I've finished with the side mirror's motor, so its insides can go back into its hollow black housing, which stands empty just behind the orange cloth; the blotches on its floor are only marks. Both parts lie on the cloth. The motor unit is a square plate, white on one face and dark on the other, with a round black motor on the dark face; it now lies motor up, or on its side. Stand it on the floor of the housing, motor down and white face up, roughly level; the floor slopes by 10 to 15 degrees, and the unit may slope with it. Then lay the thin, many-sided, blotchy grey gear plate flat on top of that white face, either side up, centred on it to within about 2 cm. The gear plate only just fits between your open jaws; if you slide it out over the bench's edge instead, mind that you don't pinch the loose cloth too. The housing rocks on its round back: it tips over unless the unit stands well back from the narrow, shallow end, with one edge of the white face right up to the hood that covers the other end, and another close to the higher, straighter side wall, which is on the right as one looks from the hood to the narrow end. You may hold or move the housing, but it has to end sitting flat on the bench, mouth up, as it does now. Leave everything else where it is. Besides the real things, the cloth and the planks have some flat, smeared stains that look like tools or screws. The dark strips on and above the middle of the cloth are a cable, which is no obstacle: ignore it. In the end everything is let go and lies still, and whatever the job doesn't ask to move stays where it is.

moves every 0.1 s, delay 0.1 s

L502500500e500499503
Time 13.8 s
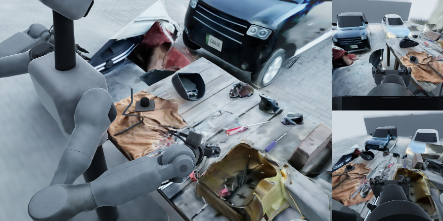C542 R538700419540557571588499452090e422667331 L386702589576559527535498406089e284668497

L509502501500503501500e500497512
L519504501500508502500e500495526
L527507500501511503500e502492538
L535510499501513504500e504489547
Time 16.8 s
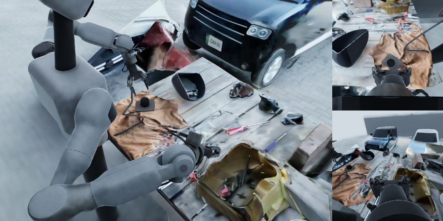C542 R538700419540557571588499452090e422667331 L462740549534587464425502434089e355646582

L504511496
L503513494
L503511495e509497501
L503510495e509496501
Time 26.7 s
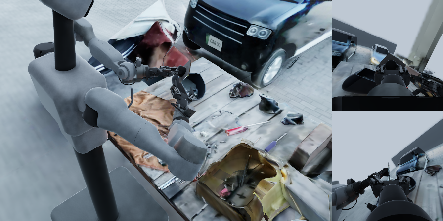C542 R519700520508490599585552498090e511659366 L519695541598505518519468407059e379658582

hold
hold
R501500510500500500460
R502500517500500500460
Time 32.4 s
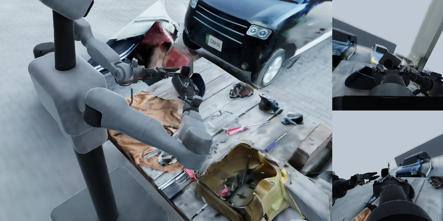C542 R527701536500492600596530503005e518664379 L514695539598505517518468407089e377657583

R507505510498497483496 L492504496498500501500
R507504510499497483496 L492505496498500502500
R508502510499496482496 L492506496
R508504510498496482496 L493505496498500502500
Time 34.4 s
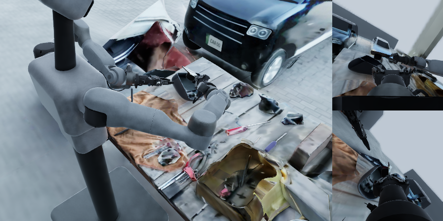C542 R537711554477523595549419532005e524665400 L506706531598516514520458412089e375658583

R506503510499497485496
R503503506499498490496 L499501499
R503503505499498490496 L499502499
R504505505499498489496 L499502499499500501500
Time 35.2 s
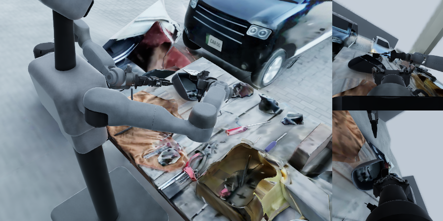C542 R540713560479532592518408536005e525663406 L505707530597517514520457412089e375658583

R498506502499499498496 L500501498
R498507502499499497496 L499502498
R499506503500499497496 L499502499499500501500
R499504502 L499502499
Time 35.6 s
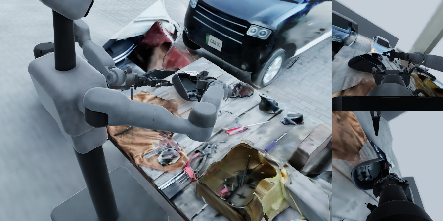C542 R540714561479533592513408536005e525663407 L505708530597518514521456412089e375659583

R498505501499500499496 L499501499
R498507501 L499501499
R497507502499500499496 L499502498499501501500
R498505502 L499502498
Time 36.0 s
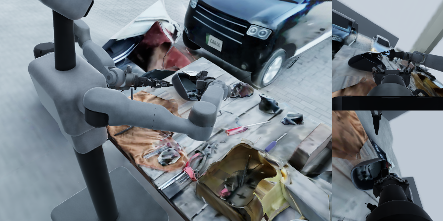C542 R539715562480534592511408537005e525663408 L505708529597519513521456413089e375659583

R497505501
R497506501500500499496 L499501499
R496507501 L499502499
R496508501 L499503498499500501500
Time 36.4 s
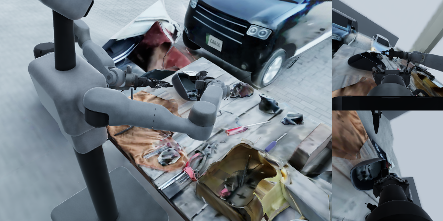C542 R539715562480534592510407536005e526663408 L504709529597520512520455413089e375659583

R497506500 Le503496500
R498505500
R499504499 L500498500
R499504499
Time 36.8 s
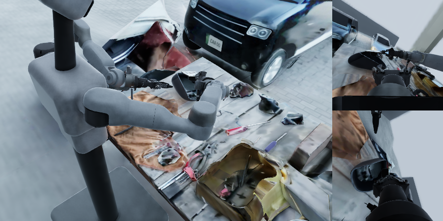C542 R538716563480534592509407536005e525664409 L504710528597521512521455413089e376658583

R499504499
R500504499
R500503499
hold
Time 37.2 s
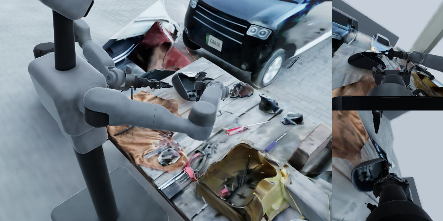C542 R538717563480534592510407537005e525664409 L504710528597521512521455413089e375658583

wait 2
R500505501
R499510501
R497521501
R496528502
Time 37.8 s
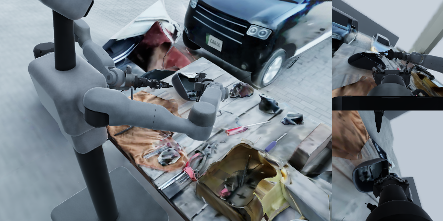C542 R538719563481534592510407536005e525665409 L504709528597521512521455413089e375658583

R495529503499501500496
R494524504
R495513503
R495507505
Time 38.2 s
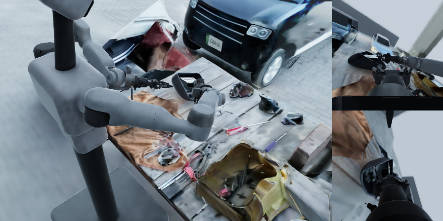C542 R536729564481535592510408537005e525668412 L504709528597521512521455413089e375658583

R495503507
R494503508
R495503507
R496503507
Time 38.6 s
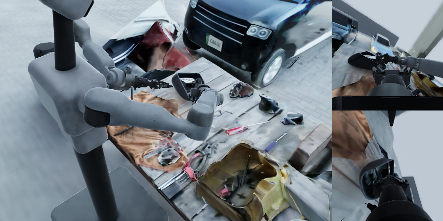C542 R535731566481535592510408537005e525669414 L504709528597521512521455413089e375658583

R495502507
R497501504
R498502503
R498503503
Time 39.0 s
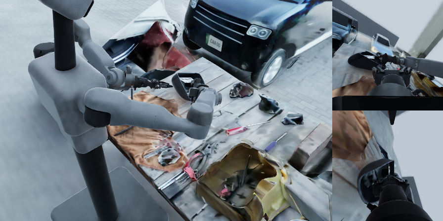C542 R533731568481535592510408537005e524670416 L504709528597521512521455413089e375658583

R497504503
R498504502
R500504501
R500503501
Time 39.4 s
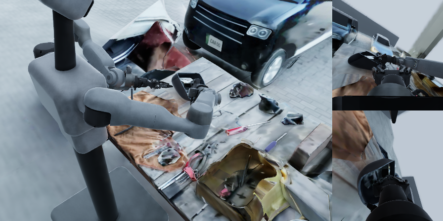C542 R533733569482535592510408537005e524671417 L504709528597521512521455413089e375658583

R499503501
R499502501
hold
hold
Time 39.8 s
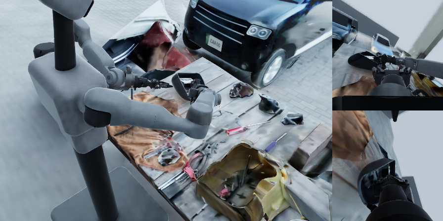C542 R533733569482534592510407536005e524671417 L504709528597521512521455413089e375658583

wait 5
R499501499500500500540
R499501499500500500540
R499500500500500500540
R500500500499500500528
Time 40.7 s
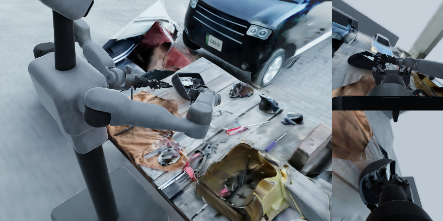C542 R533733569481534592510407536036e524671417 L504709528597521512521455413089e375658583

R501500500500500500515
R501498500500500500507
hold
hold
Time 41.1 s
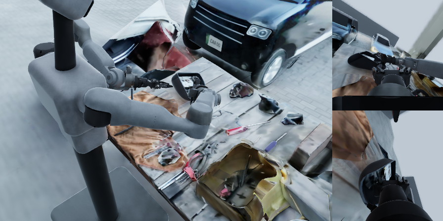C542 R533734569481535592510408537057e524671417 L504709528597521512521455413089e375658583

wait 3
R501499498
R501499496
R502499495
R502498494
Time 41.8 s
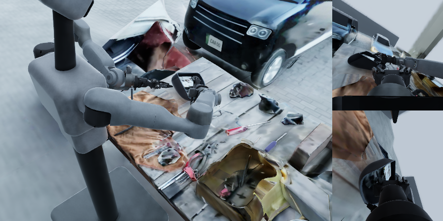C542 R533733568481535592510408537057e524671416 L504709528597521512521455413089e375658583

R502497493
R503494485
R505492478
R508479470
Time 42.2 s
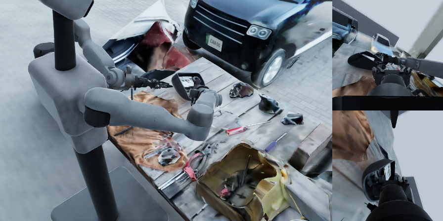C542 R533731564481535592510408537057e524669412 L504709528597521512521455413089e375658583

R509468465
R505463469497499500500
R501465474493497500500
R493467480489494500500
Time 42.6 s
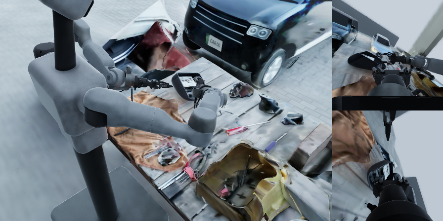C542 R534722552479540589510410542057e525662401 L504709528597521512521455413089e375658583

R490471480486492500500
R491477486489493500500
R494483490492495500500
R497493495496498500500
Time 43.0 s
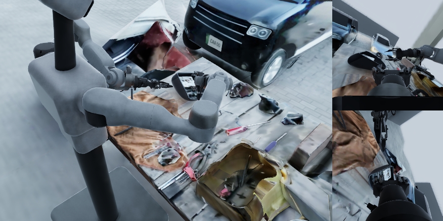C542 R530714544470554579507419558057e525654398 L504709528597521512521455413089e375658583

R500496500
hold
hold
hold
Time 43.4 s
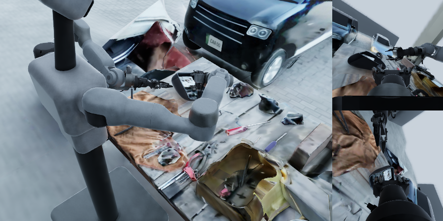C542 R529712544470556577506420560057e525652398 L504709528597521512521455413089e375658583

hold
R496506495497498500500e500498500
R484522479491495499500e500494498
R470539456483490498500e499488493
R459552430476486498500e497484489
R456557407471484499500e496481486
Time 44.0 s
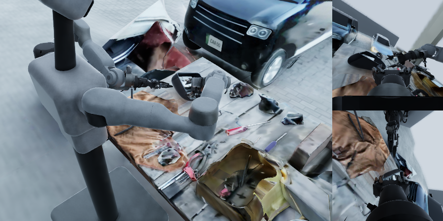C542 R521724531463569563498432573057e525649396 L504709528597521512521455413089e375658583

R455555389468483499500e495479483
R459545378468482499500e494480482
R462532376470481500500e493481481
R469519384472483501500e493484483
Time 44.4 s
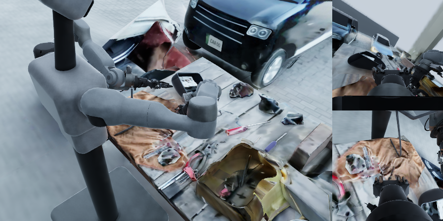C542 R503746485454588515475471592057e523642390 L504709528597521512521455413089e375658583

R475508400477486502500e493487485
R482501425483489502500e494490488
R489499454490493501500e496494492
R495499483497497500500e498497497
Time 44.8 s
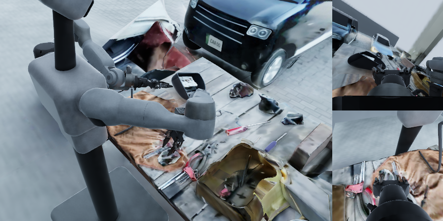C542 R494750448453586480458498591057e521638385 L504709528597521512521455413089e375658583

R499499497
hold
hold
hold
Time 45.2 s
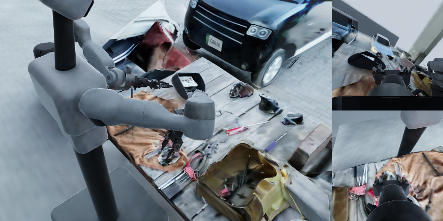C542 R493750445453586478457499590057e520637384 L504709528597521512521455413089e375658583

hold
R501501500500500500531
R501504500500500500531
R501505499499500500523
R500506499499499501507e503493510
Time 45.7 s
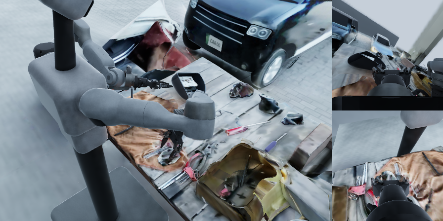C542 R493751445453586478457499590085e520637385 L504709528597521512521455413089e375658583

R500506499e502492510
R503505498
R502505500
R501505500
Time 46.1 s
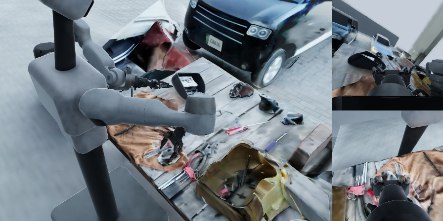C542 R493753445453585478456499590088e521635387 L504709528597521512521455413089e375658583

R500506499
R501506499
R501506500e502496507
R501505500e502496508
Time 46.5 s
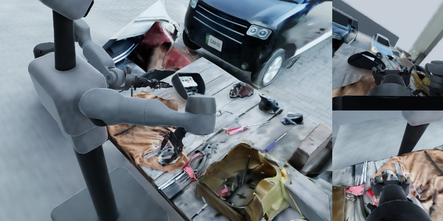C542 R493755445452585478457499590088e521636388 L504709528597521512521455413089e375658583

R502505499
R501505500
R500505500
R500504500
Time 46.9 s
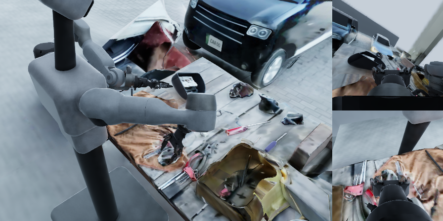C542 R493757445453585478456499590088e522635390 L504709528597521512521455413089e375658583

R501504500
R501503501
R501503501
R501503501
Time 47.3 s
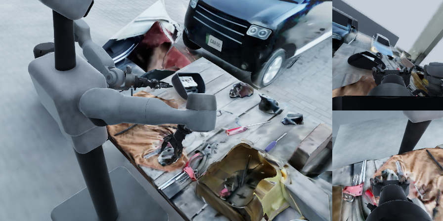C542 R493758445452585477456500590088e522636391 L504709528597521512521455413089e375658583

R501503501
R500502502
R500500500
hold
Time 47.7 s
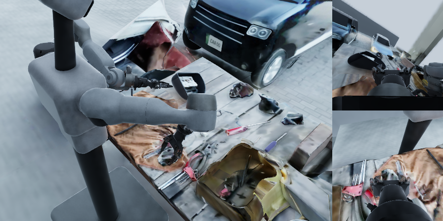C542 R493759444452585477456499590089e522636391 L504709528597521512521455413089e375658583

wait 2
R501499501
R500498501
R503498502
R505499504
R507499505
R506499505
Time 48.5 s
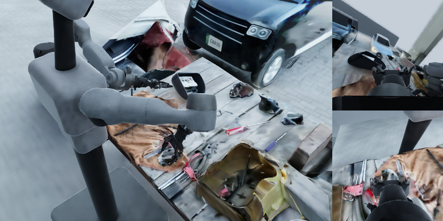C542 R494758444452585477456500590089e522636391 L504709528597521512521455413089e375658583

R505499505
R505500505
R505499505
R503499504
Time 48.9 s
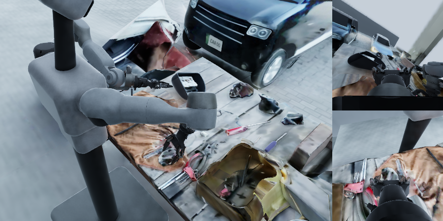C542 R496759445453585477457500590089e523636392 L504709528597521512521455413089e375658583

R501499504
R501499503
R501499503
R501499503
R500499502
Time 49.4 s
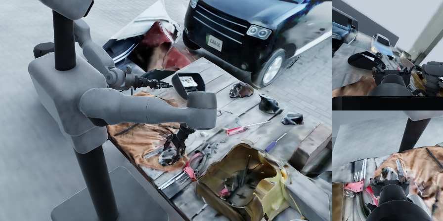C542 R496758446453585477456500590089e523636393 L504709528597521512521455413089e375658583

hold
hold
hold
R500500501500500500484
R500500500500500500484
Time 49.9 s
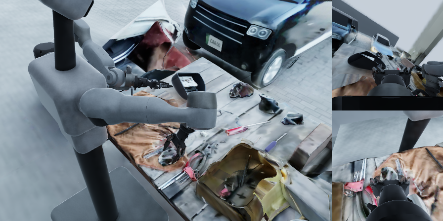C542 R496758446453585477456500590088e523636393 L504709528597521512521455413089e375658583

R500500500500500500488
R500500500500500500488
R500500500500500500488
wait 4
R500496500
R501491501
R504482508500504500490
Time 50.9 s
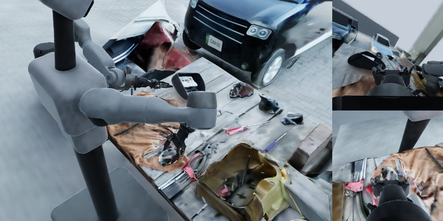C542 R496757446453585477456500590085e523635393 L504709528597521512521455413089e375658583

R506476513499508500490
R512473522498512500490
R516472528498514500490
R520473533498516499490
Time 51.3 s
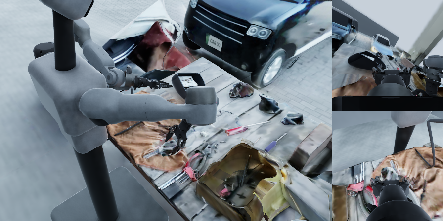C542 R498747454448584483468500595085e522631394 L504709528597521512521455413089e375658583

R520475535497518499490
R520475536497518500490
R520474537498517500490
R521473538498517499490e497480520
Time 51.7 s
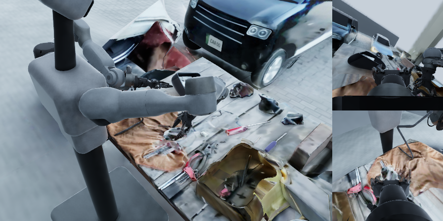C542 R505737468444583493494504600085e522626399 L504709528597521512521455413089e375658583

R520472539498518499490e496479521
R521474536497518499490
R521476535497518500490
R520475536498518500490
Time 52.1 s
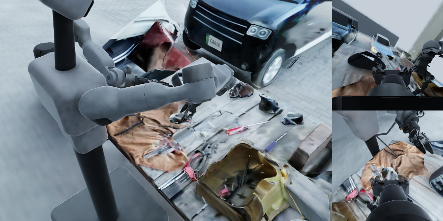C542 R512726484444583506520507598085e521619406 L504709528597521512521455413089e375658583

R519473538498517499490e494482520
R519471539498517499490e493480521
R521474536497518499490
R520476535498518499490
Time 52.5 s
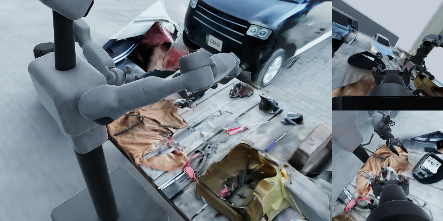C542 R519715499446582517544510589085e519614413 L504709528597521512521455413089e375658583

R520475536498518499490
R519473538498518500490
R518471540498517500490
R516475535499515499490e492488520
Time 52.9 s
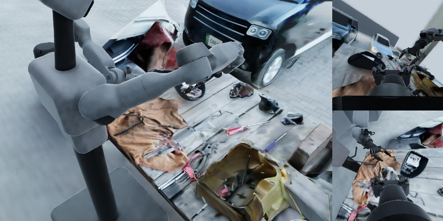C542 R527705513451583528566514574085e518611419 L504709528597521512521455413089e375658583

R514478531499513499490e492488518
R512487518498509499490
R509492511499506499490
R505497505499503499490
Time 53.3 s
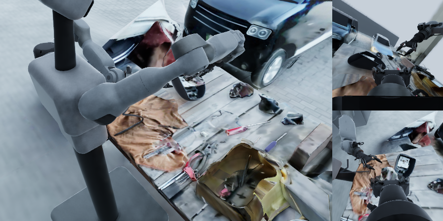C542 R531698524456583534577515562085e515608425 L504709528597521512521455413089e375658583

R503499501
R502501499
R502501498
R502501498
R502501499
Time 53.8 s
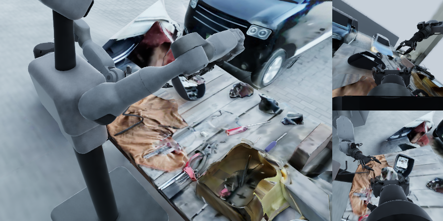C542 R532697525457584534578515561085e515607426 L504709528597521512521455413089e375658583

hold
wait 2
R500506509500503500490
R499511519500505500490
R496515524500506501490
